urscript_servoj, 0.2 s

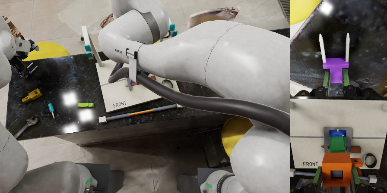R joints 36 13 3 -109 0 122 22, 478 72 227, 0 1 -100, 31 -95 -1, 45. L joints 20 32 10 -114 12 139 56, 477 626 17, -21 14 -97, -56 -83 0, 18. Camera 75 5 917, 32 2 -95, 4 -100 -1
servoj([0.6306, 0.2242, 0.0437, -1.8993, -0.0060, 2.1301, 0.3881]) # right
rq_move(122) # right
servoj([0.3546, 0.5654, 0.1793, -1.9930, 0.2045, 2.4199, 0.9766]) # left
rq_move(202) # left

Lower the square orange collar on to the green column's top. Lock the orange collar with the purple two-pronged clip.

servoj([0.6308, 0.2261, 0.0435, -1.9034, -0.0069, 2.1388, 0.3889]) # right
rq_move(243) # right
rq_move(255) # left
